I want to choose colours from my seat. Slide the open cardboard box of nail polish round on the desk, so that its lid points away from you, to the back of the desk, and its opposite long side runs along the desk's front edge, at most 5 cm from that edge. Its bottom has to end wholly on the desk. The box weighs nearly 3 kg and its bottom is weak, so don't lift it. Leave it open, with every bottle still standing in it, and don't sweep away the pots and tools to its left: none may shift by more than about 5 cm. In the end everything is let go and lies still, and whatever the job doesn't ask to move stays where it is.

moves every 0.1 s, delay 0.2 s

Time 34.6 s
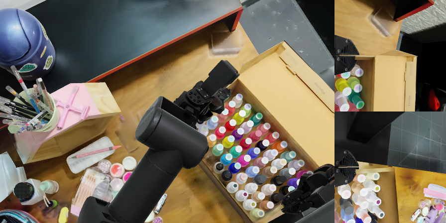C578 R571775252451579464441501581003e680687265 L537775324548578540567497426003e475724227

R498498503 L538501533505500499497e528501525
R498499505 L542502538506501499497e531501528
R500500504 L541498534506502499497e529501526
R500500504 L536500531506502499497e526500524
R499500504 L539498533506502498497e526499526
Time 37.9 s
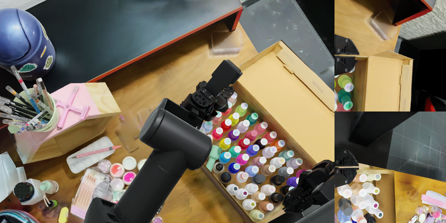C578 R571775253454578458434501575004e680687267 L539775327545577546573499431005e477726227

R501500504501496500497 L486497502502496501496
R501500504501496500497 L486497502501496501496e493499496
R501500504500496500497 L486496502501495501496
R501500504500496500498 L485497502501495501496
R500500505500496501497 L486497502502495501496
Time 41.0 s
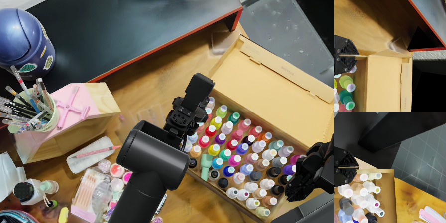C578 R573775258464578449419501558003e676694269 L523775322533576556586500449003e474729215

L499498502
L499498502
L500498502
L500498502
L500498502
L500498502
L500498502
L500498502
R500500498 L501499502
R499501496 L502499503
R499501496 L502499503
R500501496 L502499503
R500501496500499500515 L502499502501500500514
R500501496500499500515 L502499502501500500513
R500500497499500500512 L501500500500500500511
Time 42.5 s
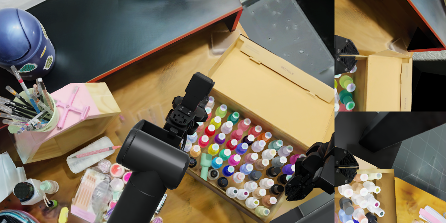C578 R573775259464578449419501558004e676694269 L523775323533576556586500449004e474728216

L501506494
L502506494
L503505494
L503505495
R501500499500500500513 L502504496499500500513
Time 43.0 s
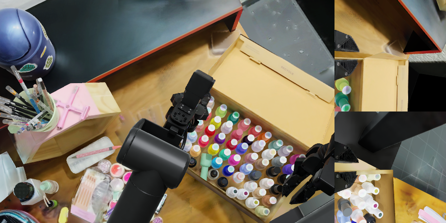C578 R573775258464578449419501558016e676695269 L523774324532575558587502450016e474728216

R501500500500500500513 L502502498499500500513
R500500500500500500510 L502501499499500500510
hold
hold
hold
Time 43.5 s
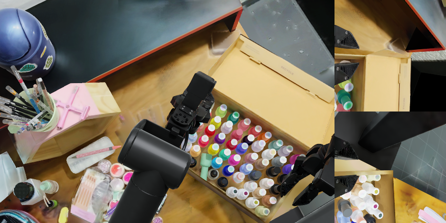C578 R573775258464578449418501558029e676694269 L524775323532576556586500450028e475729216

hold
R500494500 L499494500
R500488500 L500488500
R500486500 L499480502
R500487500 L499477502
R497482502 L495469500
R495477504 L493462497e492492509
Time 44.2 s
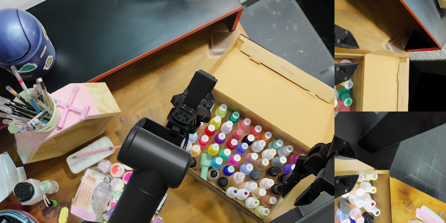C578 R573771258464578449419501558029e676692270 L523770322532577556586500450028e474728217

R487482508 L484466491e484491498
R481490511 L474475486503499500500
R483494508 L480487489
R483496510501499501500 L482492485
R481499512502498499500 L477492479501501499500
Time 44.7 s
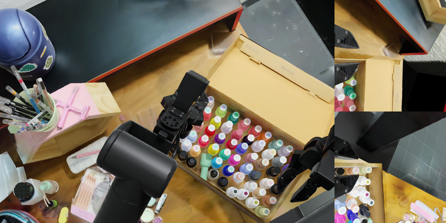C578 R568763260465578448418501558029e674696271 L517756318532575557587501450028e469725217

R482498509 L479494485e476489478
R482499509502498500500 L480496484
R481501511503497499500 L475493480501499499500
R483499508 L479495485
R483499508502498499500 L480497484e477480473
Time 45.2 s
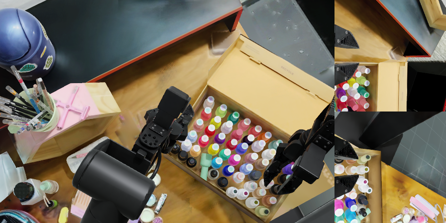C578 R560763264468580450417501555029e666707273 L508753309534574558586501449028e460720206

R481502511502498498500 L477495479501501499500e472472465
R483500509 L476497484
R484500509502498500500 L480498483
R481501511503498498500 L478495479501500499500
R484500508e483502516 L480497483e487477470
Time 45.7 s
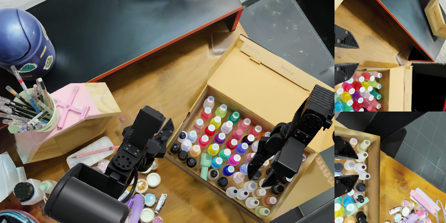C578 R552764268471582451415501552029e655715278 L498750300535573559586500449028e450711191

R484500508502498500500e484499518 L481498482e489474470
R483502512503497498500 L477496478501500500500
R485501509502498499500 L480498483
R485500508502498500500 L482501482
R485502508502498499500e484496516 L482497482500500499500
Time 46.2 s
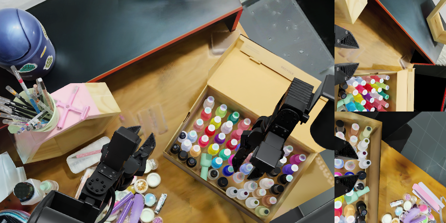C578 R544764272475585454413501550029e646717284 L489747292535571561586501449028e445699177

R484501508e484494518 L480498482
R492500507 L489502488
R493500505501499499500 L491502490e506501486
R493501504 L491499491501500500500e509506484
R492501504501499500500 L491498491
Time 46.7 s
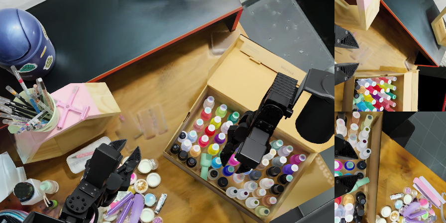C578 R537765276477586455412501547029e638716290 L480746284535571561586501449028e444687165

R494501503e494492511 L493499492
R495500502501499499500e495491512 L494499494
R498501505 L496500495
R497501503 L496500496
R497501502 L496499496
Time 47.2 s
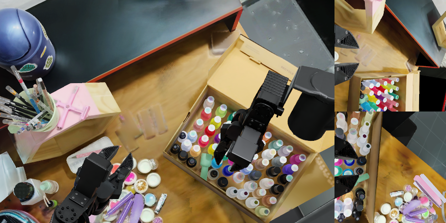C578 R534765277478587456411501546029e635715294 L477746281535570562586501450028e447689160

R496500502501499500500 L496499496
R497500502e497493508 L496499496
R498500501e499493507 L498500497
R501500503
hold
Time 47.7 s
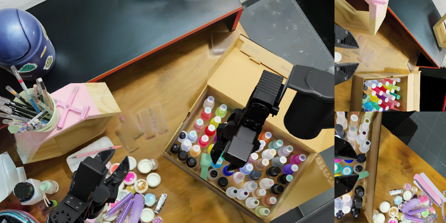C578 R532765278478587456411500545029e633714295 L475745279535570562586501450028e449690158

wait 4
R499501498502498499492
R498502496505496499492
R495503492508492498494
R495504491509489497500
R494505490510488497500e481491514
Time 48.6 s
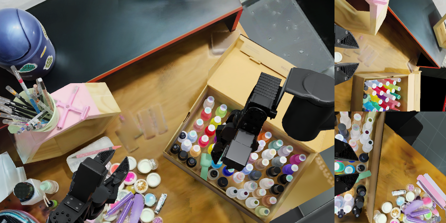C578 R532766278480589460410500543024e632713297 L475745279535570562586501450028e449690157

R495506492511488498500e481488515
R496507494511488497500
R497509494511489497500
R497510494511489497500
R498511494510488497500e479489511
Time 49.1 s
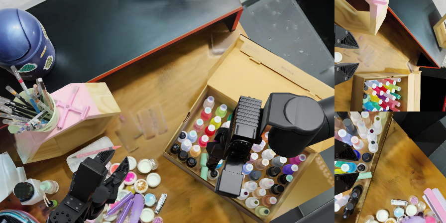C578 R531769274491596474403498525022e622710302 L475745279535570562586501450028e449690157

R498510496510489497500e480486512
R500508501509491497500
R500507499507493498500
R499507499504496499500
R500507498e493492505
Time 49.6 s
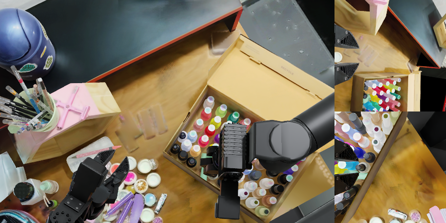C578 R530775273499600492400499506022e613705306 L475745279535570562586501450028e449690157

R499504500e495490506
R500502502
R499503500
R500503499
hold
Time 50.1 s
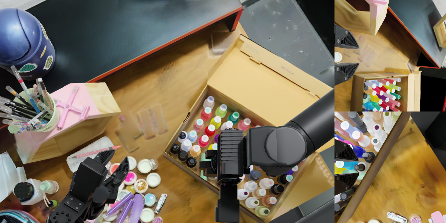C578 R530777273500600495400500503022e610703307 L475745279535570562586501450028e449690157

hold
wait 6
R500503500
R500506500
R500511500
R500514500501500500500
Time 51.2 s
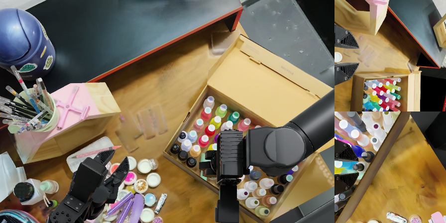C578 R530778272500600495400500503022e610704307 L475745279535570562586501450028e449690157

R501513500e496499500
R501512499e496498501
R502513499501500499500
R502515499
R502515498500500499495
